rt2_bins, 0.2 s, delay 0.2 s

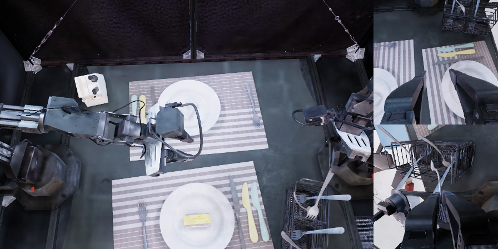R -64 -315 219, -51 19 -84, 82 -20 -54, 1. L -23 26 273, 1 -80 -60, -100 -1 0, 32. Camera -275 29 933, 43 0 -90, -3 -100 -2

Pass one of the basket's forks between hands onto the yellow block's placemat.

0 131 124 162 137 122 130 255 128 128 128 128 128 128 101
